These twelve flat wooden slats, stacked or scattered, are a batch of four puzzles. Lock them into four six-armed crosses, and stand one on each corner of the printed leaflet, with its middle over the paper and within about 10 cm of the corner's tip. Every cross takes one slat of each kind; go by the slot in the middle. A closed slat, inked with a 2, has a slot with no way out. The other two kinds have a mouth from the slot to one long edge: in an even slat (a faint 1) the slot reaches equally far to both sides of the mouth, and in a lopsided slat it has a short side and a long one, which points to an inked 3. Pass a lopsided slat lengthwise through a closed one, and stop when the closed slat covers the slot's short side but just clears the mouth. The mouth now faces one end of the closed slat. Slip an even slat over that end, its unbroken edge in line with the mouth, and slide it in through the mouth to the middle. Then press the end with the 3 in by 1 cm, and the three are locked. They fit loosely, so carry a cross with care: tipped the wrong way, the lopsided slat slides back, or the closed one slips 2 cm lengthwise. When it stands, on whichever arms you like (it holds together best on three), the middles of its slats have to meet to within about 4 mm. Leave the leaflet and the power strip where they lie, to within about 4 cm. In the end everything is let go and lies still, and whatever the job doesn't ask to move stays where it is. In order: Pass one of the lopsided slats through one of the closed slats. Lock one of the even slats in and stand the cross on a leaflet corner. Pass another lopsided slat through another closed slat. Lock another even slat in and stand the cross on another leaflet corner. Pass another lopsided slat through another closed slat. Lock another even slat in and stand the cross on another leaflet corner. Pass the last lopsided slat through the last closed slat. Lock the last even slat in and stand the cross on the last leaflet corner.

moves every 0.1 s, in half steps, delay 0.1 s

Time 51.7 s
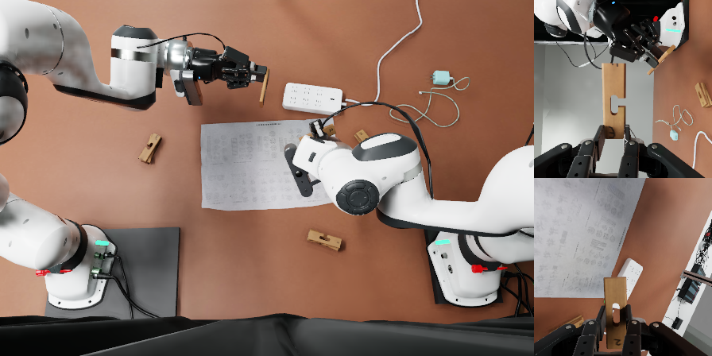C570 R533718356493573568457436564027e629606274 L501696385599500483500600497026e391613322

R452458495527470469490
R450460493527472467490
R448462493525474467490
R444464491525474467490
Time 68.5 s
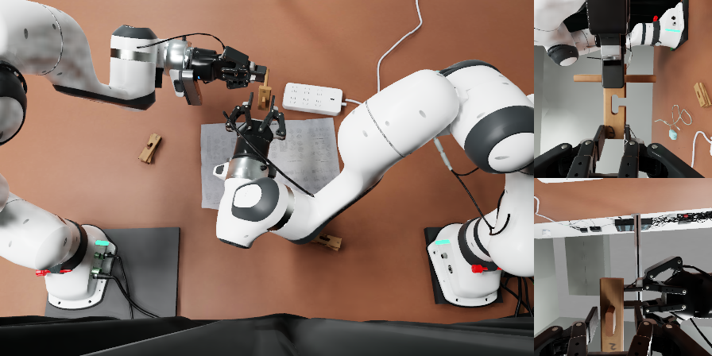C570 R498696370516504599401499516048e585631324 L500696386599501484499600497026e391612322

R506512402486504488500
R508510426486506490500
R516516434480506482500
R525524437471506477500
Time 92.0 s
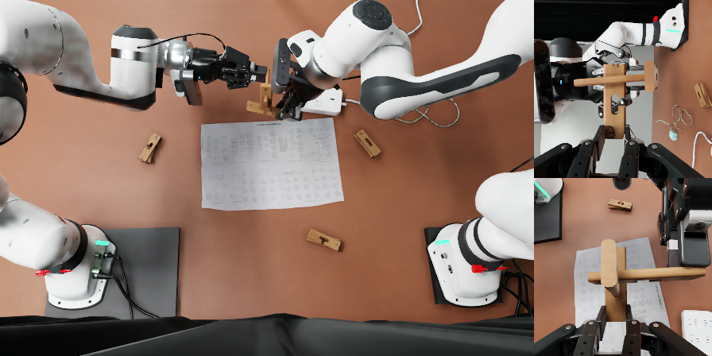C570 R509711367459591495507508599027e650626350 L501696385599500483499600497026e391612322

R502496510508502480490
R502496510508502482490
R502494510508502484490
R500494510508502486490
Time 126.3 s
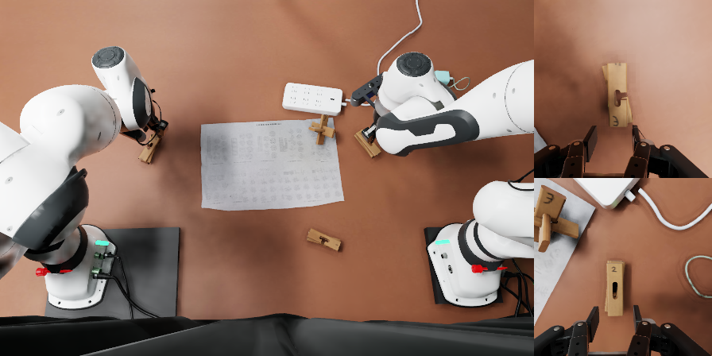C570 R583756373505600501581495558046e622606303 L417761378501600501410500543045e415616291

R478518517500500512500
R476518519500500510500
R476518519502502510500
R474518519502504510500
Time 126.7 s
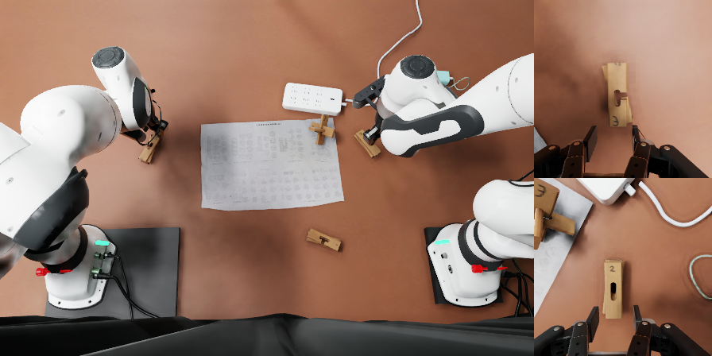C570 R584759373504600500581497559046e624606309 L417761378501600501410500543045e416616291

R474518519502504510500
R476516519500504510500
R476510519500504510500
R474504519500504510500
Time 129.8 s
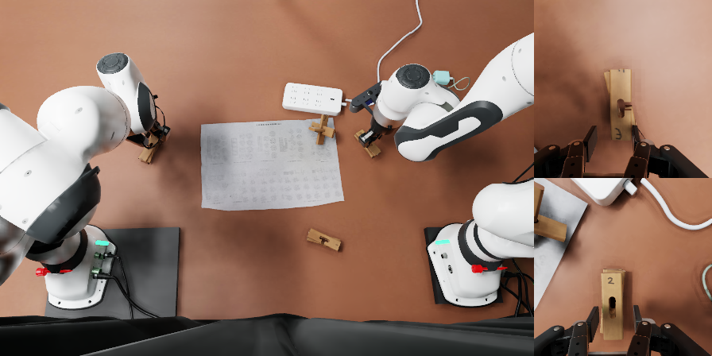C570 R582768374501600502582498558046e631610326 L417767375501600498410502543045e419618294

R488518502 L492516516506498504500
R488512502 L490510516506500504500
R488508502 L490506516506500504500
R490506504 L490506516506500504500
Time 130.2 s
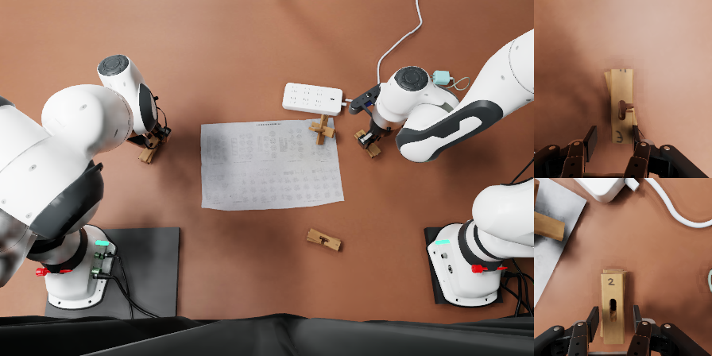C570 R582770374501600501582499558046e632611328 L417768375502600497409503542045e419618296

R490504504 L490506516506500504500
R492504502 L490506516506500504500
R492504502 L492504514506500504500
R494504500 L494504510
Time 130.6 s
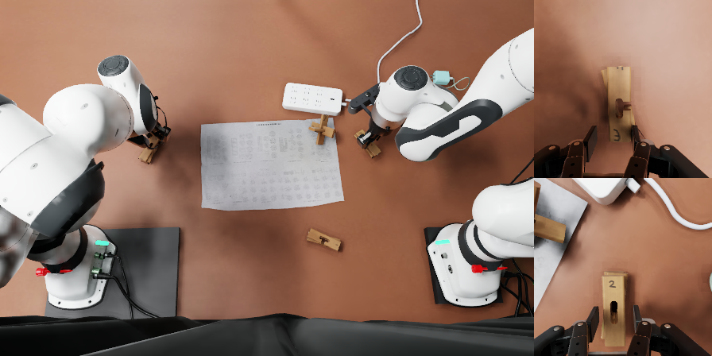C570 R581770375500600501582499557046e632612329 L417769377501600499410501543045e420619296

L496502506
hold
hold
hold
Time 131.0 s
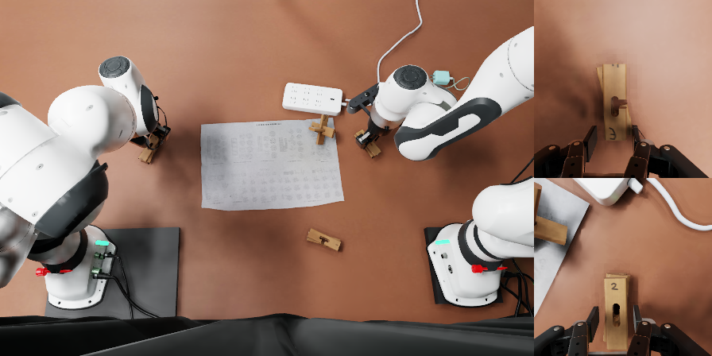C570 R581770375499600500582501557046e632612330 L416769377500600501410500543045e421619296

hold
hold
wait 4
R502498500500498498460 L502500498498500500460
R502498500500498498460 L502500498498500500460
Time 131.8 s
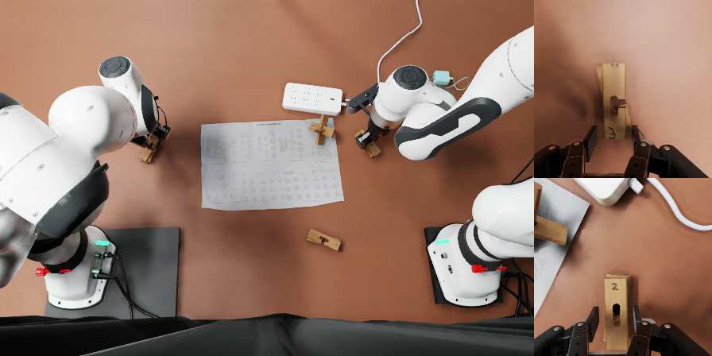C570 R581770374499600500582501557044e632612330 L416769378500600501410499543044e421619296

R504498500500500498460 L502500498498500500460
R504498502500500498468 L500500498498498500465
R504498502500500498473 L500500498498498500473
R504498502500500498473 L500500498498498500473
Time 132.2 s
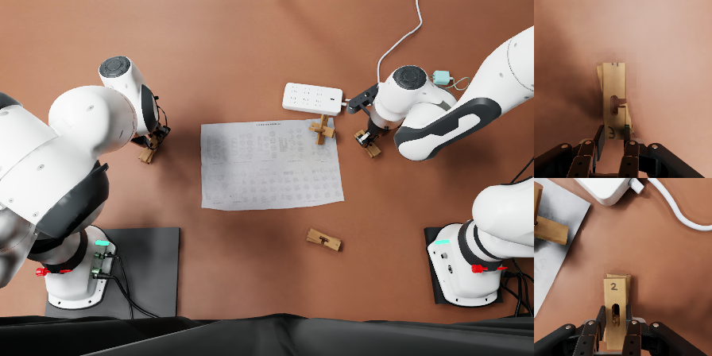C570 R580770374499600500582501557027e632612330 L416769378500600501410499543026e421619296

R504498500500500498473 L500500498498498500473
hold
hold
hold
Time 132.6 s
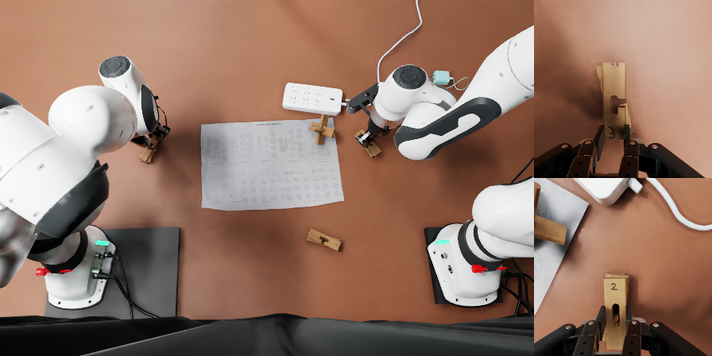C570 R581770375500600500582500557027e632612330 L416769378500600501410499543026e421619296

hold
R500492498 L500492496
R498484498 L500484498
R498468498 L500468498
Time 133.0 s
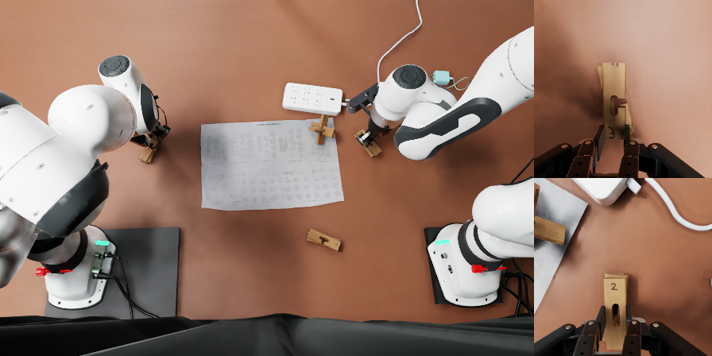C570 R581770375500600500582499557027e632612329 L416769378500600500409500542026e421619296

R500456498 L502454496
R498438494 L514438494
R498426488 L524428487
R483422476 L544426481
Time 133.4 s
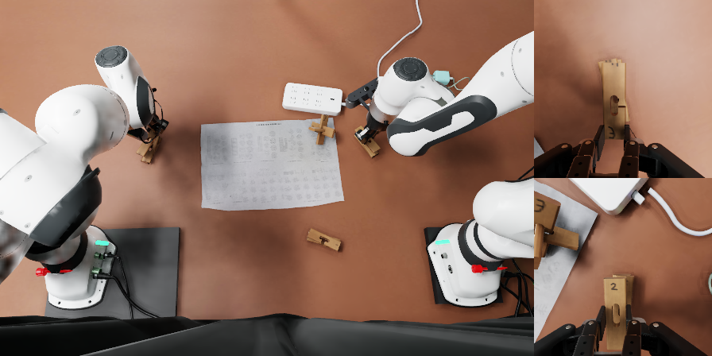C570 R578763375498600498583502556027e630609322 L417761380499600500409499542026e418618291

R473422469506496496490 L560430479
R461426463508496494490 L572434482e518522412
R449428461508496496490 L578436488e534534413
R463448477508496498490 L550456495504502506490
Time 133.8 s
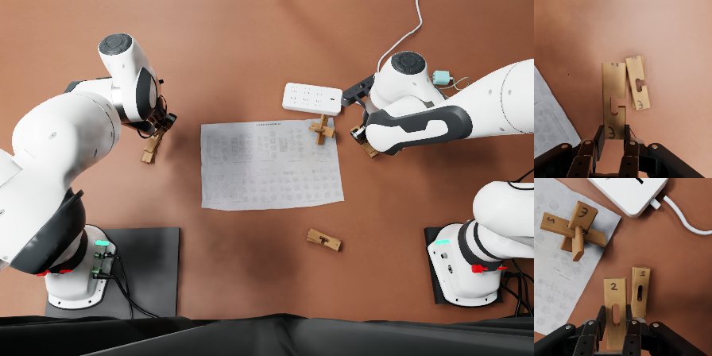C570 R572753369499600498583502556027e621606302 L427751378502600498409503542026e416616282

R480468492 L524474497504500506490
R496484502 L504490496
R502496504 L496498496
L498500496
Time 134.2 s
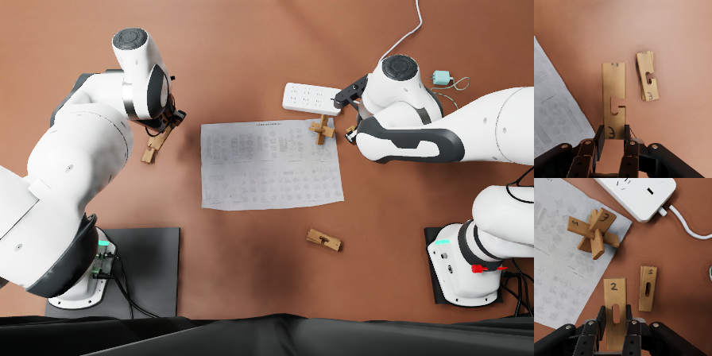C570 R568747367502600502582497558027e617606289 L432746378499600500410499543027e420620276

R500502502496500504490 L500500494
R502502504 L500500494
R502502504 L498500494
L498502494
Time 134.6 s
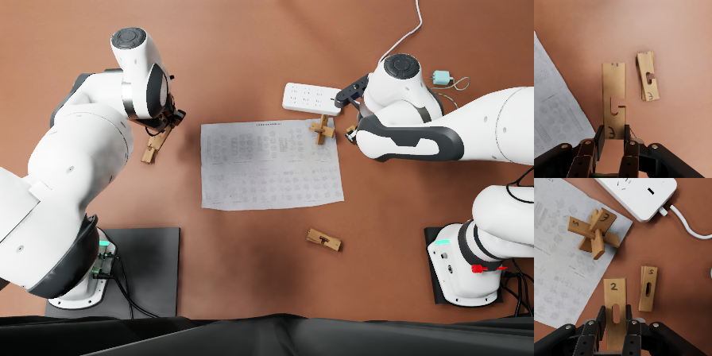C570 R568747367501600501582499558027e617606289 L432746378500600500409500542027e420620275

L496504496
L496504496
R496502498 L496502500
hold
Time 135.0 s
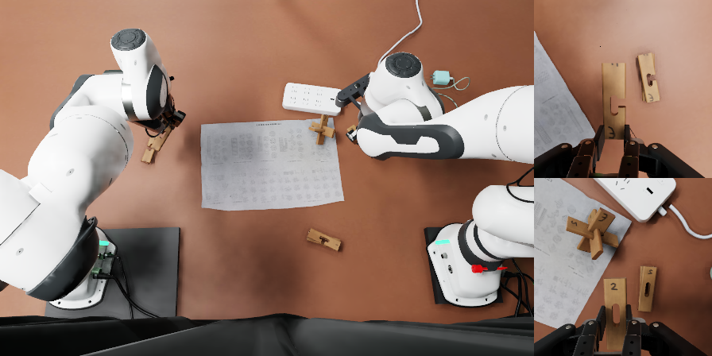C570 R568748367500600501582499558027e617606290 L432746377500600500409500542027e420620275

hold
hold
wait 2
R486488498504492500490 L518486504500500492490
R476480495508486500490 L538474507500500486490
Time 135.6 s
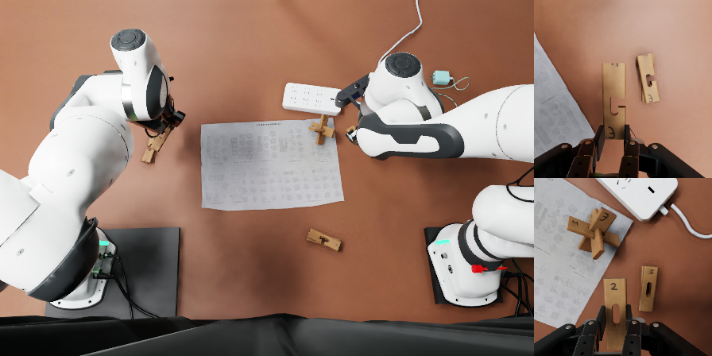C570 R568748367500600500582500558027e617606290 L431746377500600500409500541027e420620274

R462470489514474500490 L562458509497498474490e486490500
R454460485520468500490 L582448508493496464490e478484509
R468466489518474498490 L566460504491498470490
R470460491522470497490 L566456506491498466490
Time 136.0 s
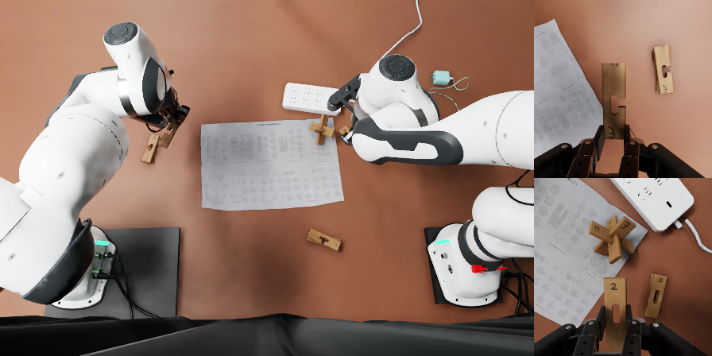C570 R562745365499600504574499567027e617607287 L438741378511599500408510539027e418619274

R468458493526464495490 L574454506489498458490
R464456493530458495490 L582448504487496450490e455464541
R462454493532454495490 L586446504485496444490e447460551
R464454493534452491490 L584446506483496444490
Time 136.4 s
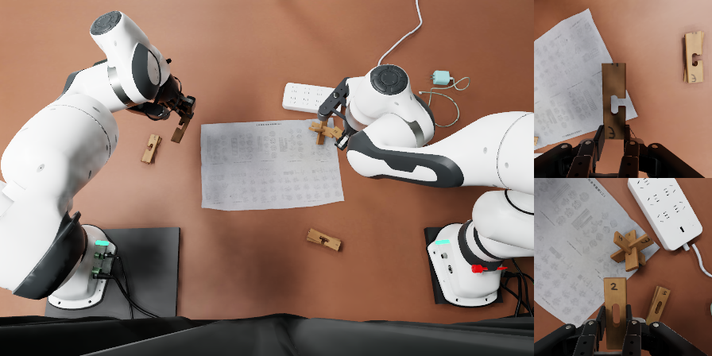C570 R555740363498599512561491579027e617608279 L448735379529596498411528535027e415617275

R470458495536452489490 L582448506483496444490
R474460497538452487490 L580448506481496442490
R476462497538452485490 L580446506481496442490
R476464497538452483490 L578446506481496442490
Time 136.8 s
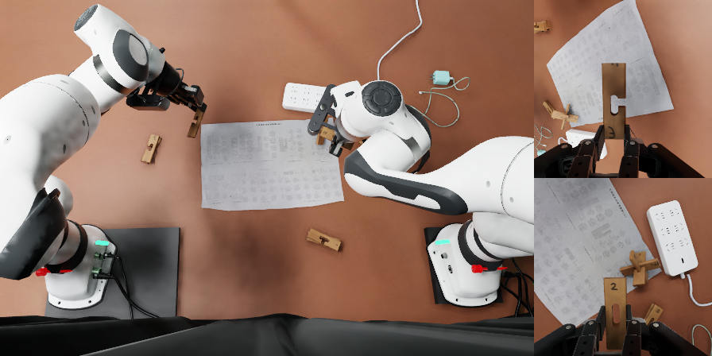C570 R548734361497597524540479589027e619609271 L458728380552585494420551530027e409613281

R476466497538452483490 L578446508481498442490
R476466499538452481490 L578444508481498442490
R476466499538452481490 L576444510481498440490
R476466497538454479490 L576440514481498440490
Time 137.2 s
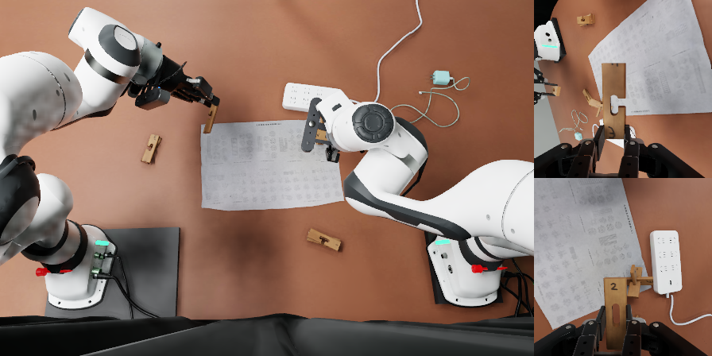C570 R543729360496593537517464592027e619612264 L468721381572568490435572523027e401609290

R474466497537454477490 L574438516481498440490
R472464495537456477490 L574434520481498438490
R468462497537456475490 L577430522481498438490
R466460497537456475490 L583426524480498436490
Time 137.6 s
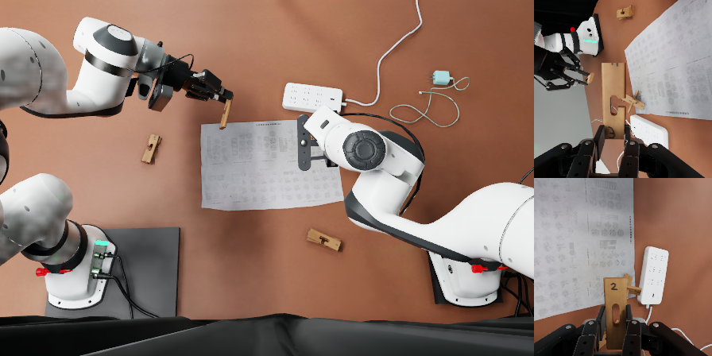C570 R539726359497588548495452588027e619614258 L477716381585551488451586516027e392607300

R464460497537456473490 L587422526478498436490
R464460497537458473490 L589422528481496440490
R462460497537458473490 L591424530481496444490
R472468501530470479490 L567446528485496460490
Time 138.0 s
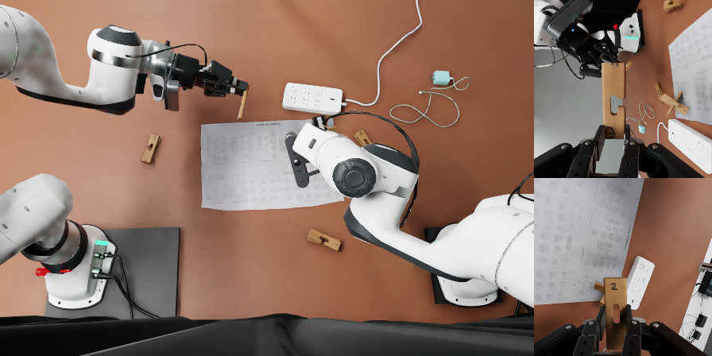C570 R534721357496580560468442575027e619619251 L490705381596521484480598507027e376610319

R472468501530470479490 L561454531489496468490
R470466501529468475490 L557456533491496472490
R464464499533466471490 L545466531494496480490
R460462497535466467490 L531478527496496486490
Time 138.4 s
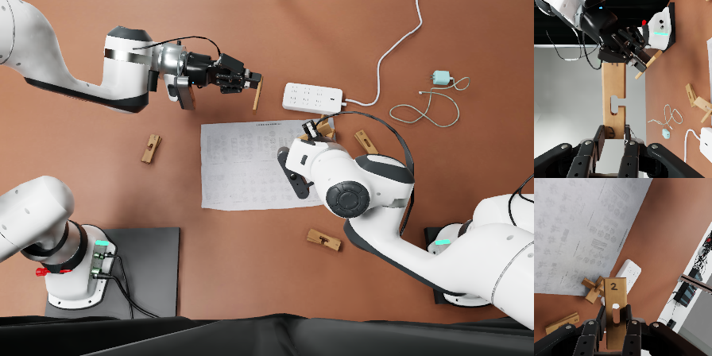C570 R530717355495573568450439561027e618622246 L498698382598505483495600501027e370615330

R458460497537466465490 L517490526498496492490
R460458499537468463490 L509494526498496494490
R460458499537470461490 L505496524
R458458499537472461490 L507496522
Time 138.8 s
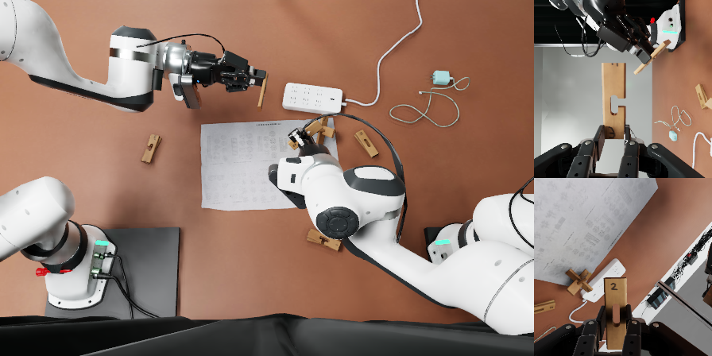C570 R525714354494565576433441545027e617626242 L500697383599501483499600500027e368617333

R456456497537472461490 L506496518
R454456497537474459490 L504498512
R452454495537474459490 L502500506
R450454495537476459490
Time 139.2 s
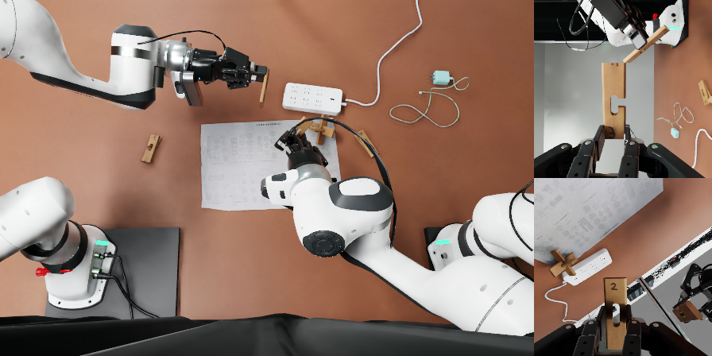C570 R519708353494553585416452524027e615631237 L501696386599500485500600499027e367618336

R446452495537478457490
R444452495537478457490
R438450497537480457490
R434448498537482457490
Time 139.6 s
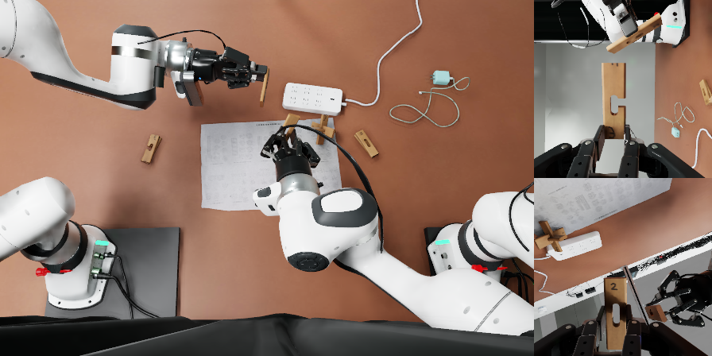C570 R512702352493541591405469507027e612635235 L501696386599499485501600499027e367619336

R432452508533486461490
R436458514527488469490
R442464519523490475490
R456472515518494484490
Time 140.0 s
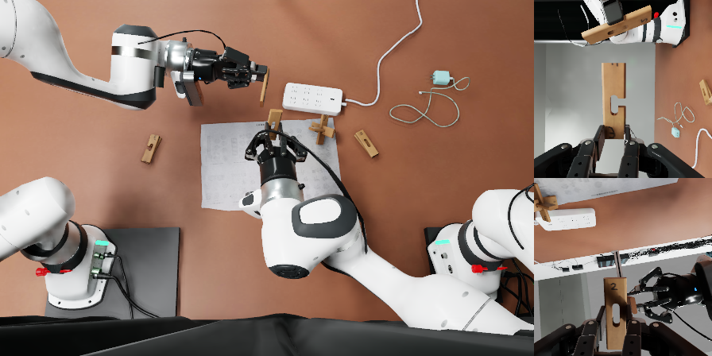C570 R504696353493530595401487497027e607639235 L501696386599499485501600499027e367619336

R470484517512496490490
R478492517510496496490
R484498516508496498490
R486500516506496500490
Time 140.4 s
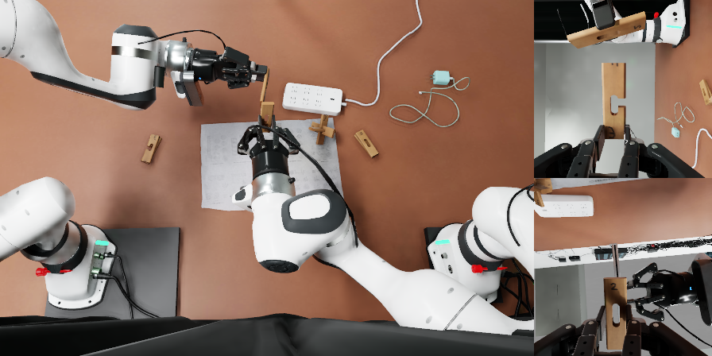C570 R501694356494527596400492496027e603640236 L501696386599499485501600499027e367619336

R484502516506496500490
R480502514506494500490
R478502517504494500490
R478502511504494502490
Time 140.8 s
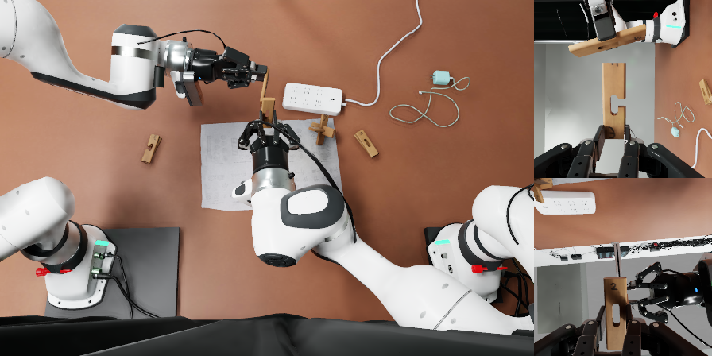C570 R501695359495526596400493497027e601641237 L501696386599499485500600499027e367619336

R480500504504494502490
R480500498504492502490
R480500496504492502490
R482500496504492502490
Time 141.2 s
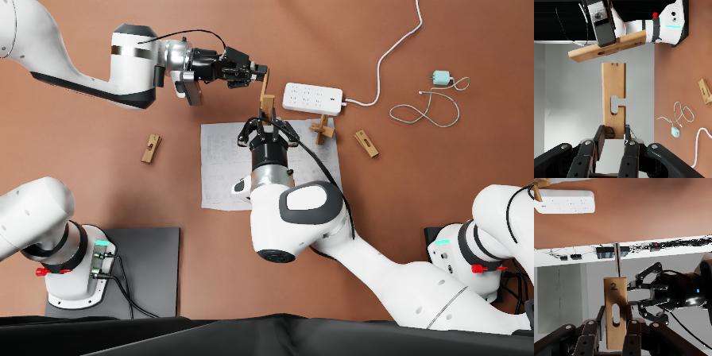C570 R501695360496526596400493497027e600641237 L501696386599500485500600500027e367619336

R484500496504494502490
R488500498504496502490
R492502498
R494500500
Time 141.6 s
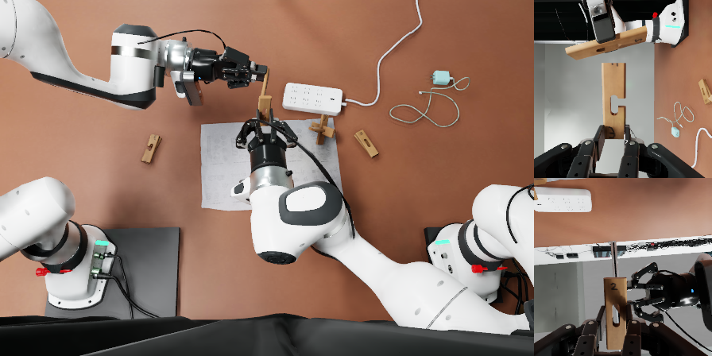C570 R499695360493525597400494495027e600641237 L501696386599500485500600500027e367619336

hold
hold
hold
hold
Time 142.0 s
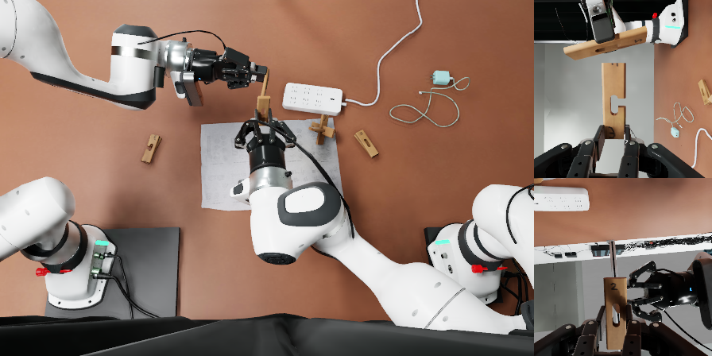C570 R499695360493524597400493494027e599642237 L501696386599500485500600499027e367619336

hold
R502500504
R502498510500500496490
R504498514
R504498516
R502500516
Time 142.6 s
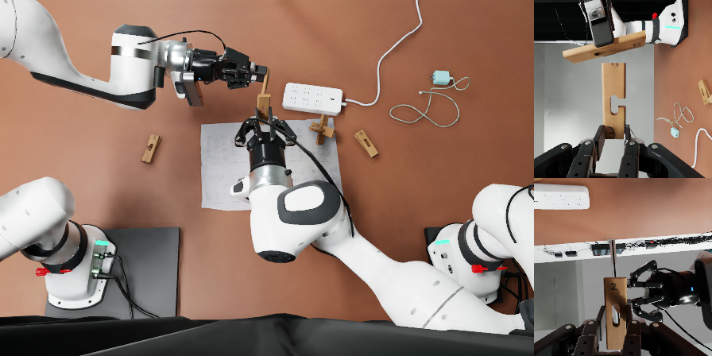C570 R499695361493523597400493494027e599642237 L501696386599500485500600500027e367619336

R502500514
R502502514
R500502512
R500502510
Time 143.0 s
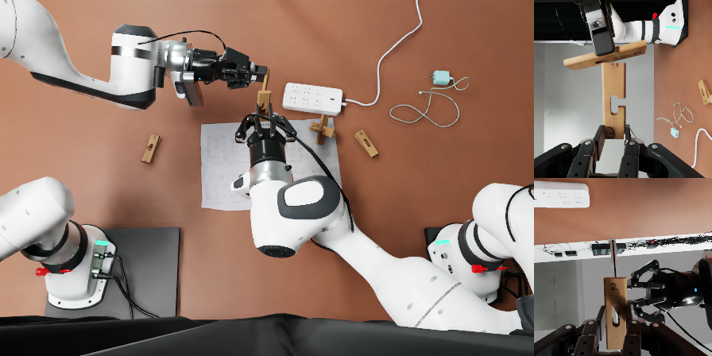C570 R499695363493524597400494494027e597642238 L501696386599500485500600499027e367619336

R500502508
R500502506
R500502504
R498500504
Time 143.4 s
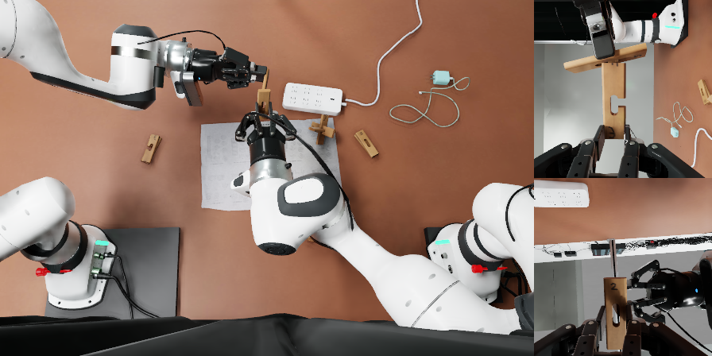C570 R499695364493524597400494494027e597642238 L501697386599500485500600499027e367619336

R498500504
R496500504
R494502504
R494502504
R494502504
R496502504
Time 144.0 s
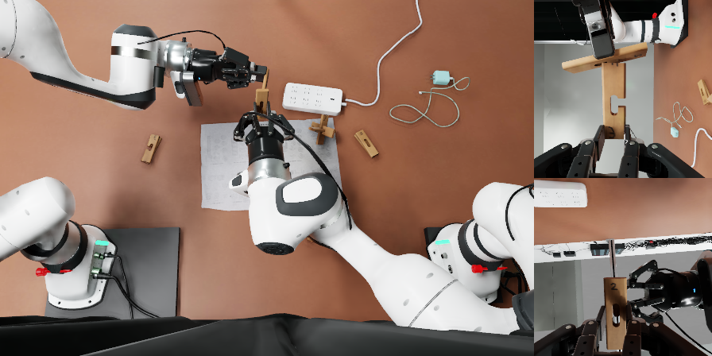C570 R498695364493524597400494494027e596642239 L501697386599500485500600499027e367619336

hold
hold
L502496498
L502496498
L502496498
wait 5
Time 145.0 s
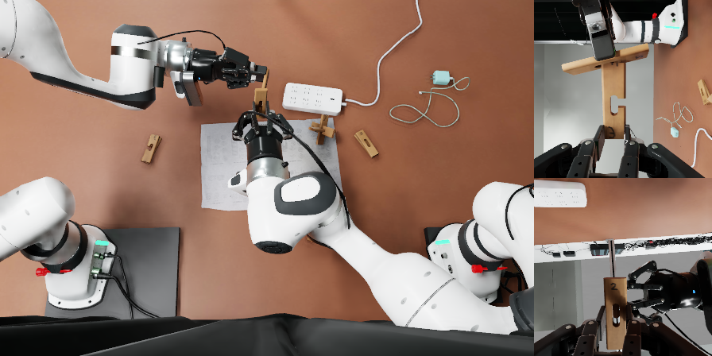C570 R497695365493524597400494494027e596642239 L501696386599500485500600499026e367618336

hold
hold
hold
R510500502500508498490
R518502502502516498490
